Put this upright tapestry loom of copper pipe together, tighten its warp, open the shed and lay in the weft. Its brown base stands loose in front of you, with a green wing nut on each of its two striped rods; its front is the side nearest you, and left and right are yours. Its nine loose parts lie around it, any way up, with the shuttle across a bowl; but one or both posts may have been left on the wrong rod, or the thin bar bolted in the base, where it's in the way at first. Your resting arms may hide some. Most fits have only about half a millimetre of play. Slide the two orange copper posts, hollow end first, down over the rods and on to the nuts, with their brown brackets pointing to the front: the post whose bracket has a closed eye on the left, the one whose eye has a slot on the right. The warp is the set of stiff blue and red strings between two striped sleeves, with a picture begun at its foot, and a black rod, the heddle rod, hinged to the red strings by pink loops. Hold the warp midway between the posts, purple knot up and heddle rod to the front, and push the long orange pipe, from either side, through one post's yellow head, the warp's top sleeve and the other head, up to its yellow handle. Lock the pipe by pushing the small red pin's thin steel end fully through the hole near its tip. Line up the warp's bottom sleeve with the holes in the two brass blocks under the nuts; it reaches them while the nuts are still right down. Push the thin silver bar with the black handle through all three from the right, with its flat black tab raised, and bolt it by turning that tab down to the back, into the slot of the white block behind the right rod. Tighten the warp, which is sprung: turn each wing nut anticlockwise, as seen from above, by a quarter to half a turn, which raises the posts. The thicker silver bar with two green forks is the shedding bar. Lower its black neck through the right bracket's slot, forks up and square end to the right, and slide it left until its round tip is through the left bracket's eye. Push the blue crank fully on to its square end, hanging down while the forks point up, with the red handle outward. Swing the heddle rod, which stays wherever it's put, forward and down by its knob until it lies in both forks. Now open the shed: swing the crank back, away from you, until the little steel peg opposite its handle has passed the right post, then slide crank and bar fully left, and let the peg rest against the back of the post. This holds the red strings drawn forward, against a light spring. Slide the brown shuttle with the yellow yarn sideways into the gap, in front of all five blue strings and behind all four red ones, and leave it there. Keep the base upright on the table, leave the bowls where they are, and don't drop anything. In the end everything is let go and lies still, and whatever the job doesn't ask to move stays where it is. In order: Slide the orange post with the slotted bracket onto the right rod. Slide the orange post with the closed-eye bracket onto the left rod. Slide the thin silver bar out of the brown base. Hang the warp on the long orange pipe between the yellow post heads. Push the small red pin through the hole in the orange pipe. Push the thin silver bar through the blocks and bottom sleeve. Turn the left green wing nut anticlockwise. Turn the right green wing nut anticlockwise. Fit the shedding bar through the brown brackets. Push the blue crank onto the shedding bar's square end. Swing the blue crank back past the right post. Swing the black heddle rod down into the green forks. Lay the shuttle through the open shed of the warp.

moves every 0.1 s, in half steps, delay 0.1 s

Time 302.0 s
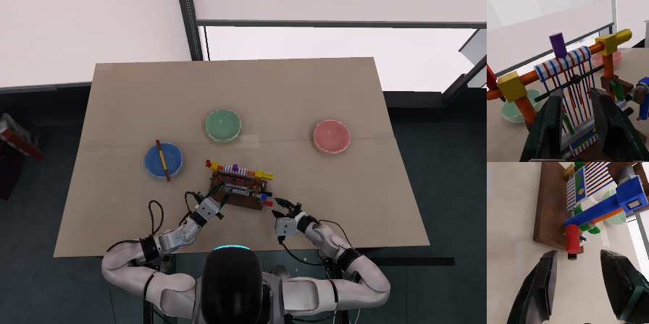C567 R522746315431543559512427567037e578709255 L488722325564499577574528439023e420713268

hold
R494504501 L505502506
R487510505498498501500 L513502511502498499500
R490510503 L508502512
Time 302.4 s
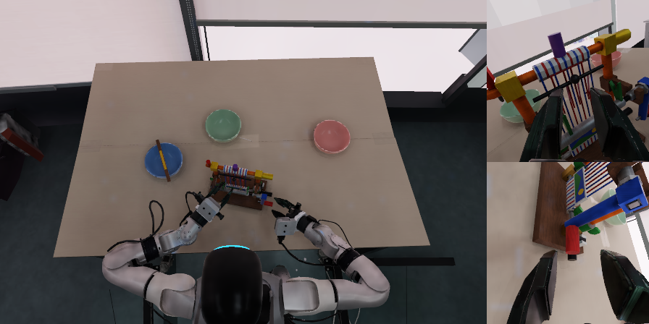C567 R521746316431543559512427567037e578710255 L489722325564499576574528438023e421713268

R493512504 L505502513
R493512504 L506502515
R490510507 L507500514
R490510507 L506504515
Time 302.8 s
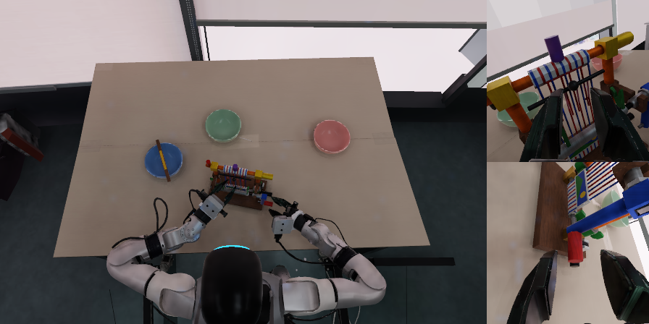C567 R519747317430542558513428568037e577713256 L491722327564498577574528439023e422715271

R491510509 L506504515
R491510509 L508502516
R496508505 L505502511
R498504501 L501504506
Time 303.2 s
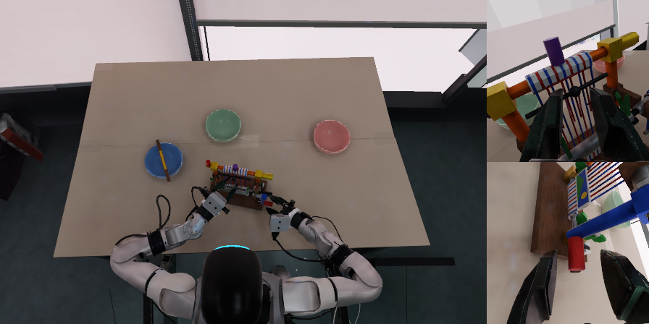C567 R518748319430543558513428568037e576716258 L493722329564497577574528440023e424717273

R499502498502498499469 L499504503500500500483
R499500498504498498469 L498502501500500500483
R499500498504498498483 L498500501500500500492
R499498498502498499493
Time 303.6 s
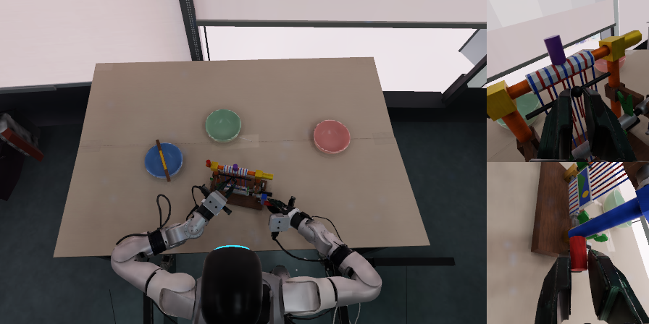C567 R518749319431543558512428568014e576716258 L492723330563498577575528440010e424717273

R499500498502498499493
R499500498500498500493
hold
hold
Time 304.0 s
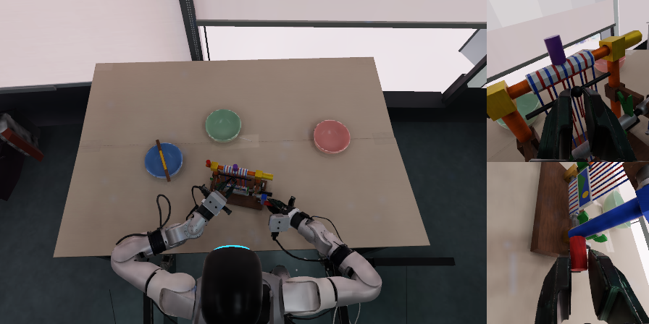C567 R518749319431543558512427568014e576716258 L492723330563498577574528440010e424717273

hold
hold
L499504494508500498500
L498506488517500498500
L498510483523500497500
